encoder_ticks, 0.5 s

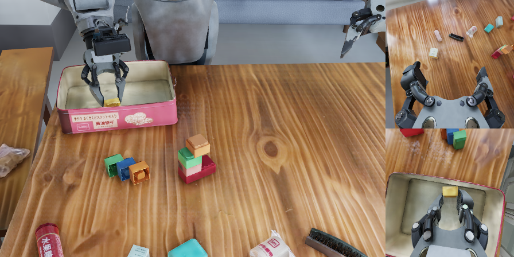R joints -78 -38 28 -124 -52 50 30, 307 -134 49, 66 18 -73, 27 -96 1, 32. L joints 83 -84 -116 -117 62 -35 -69, 457 343 215, 78 -22 -59, -29 -96 -2, 121. Camera 992 -11 524, -78 6 -63, 6 100 1
1162,1616,2368,636,1452,2613,2390,32,2997,1097,730,720,2750,1652,1261,121

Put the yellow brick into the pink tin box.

1078,1580,2426,676,1418,2579,2333,45,2997,1097,730,720,2750,1652,1261,121
